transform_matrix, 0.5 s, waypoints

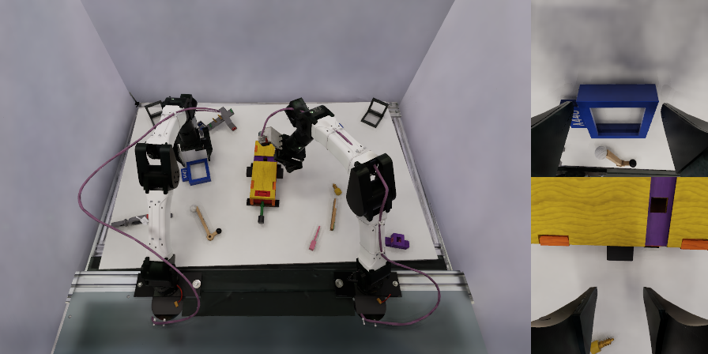R 376 -73 118, 3 46 -89, 100 -2 2, 49. L 451 270 31, 0 0 -100, 25 -97 0, 93. Camera -184 -1 961, 51 1 -86, 0 -100 -1
right matrix: 0.004 1.000 0.027 0.376 0.886 -0.016 0.464 -0.073 0.464 0.022 -0.885 0.118; gripper: 0.049
left matrix: 0.968 0.249 0.004 0.451 0.249 -0.969 0.001 0.270 0.004 0.000 -1.000 0.031; gripper: 0.093

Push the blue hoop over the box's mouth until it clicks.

right matrix: 0.007 0.999 0.035 0.376 0.886 -0.022 0.463 -0.073 0.464 0.028 -0.886 0.118
left matrix: 0.966 0.257 -0.003 0.449 0.257 -0.966 0.001 0.270 -0.003 -0.002 -1.000 0.017; gripper: 0.094
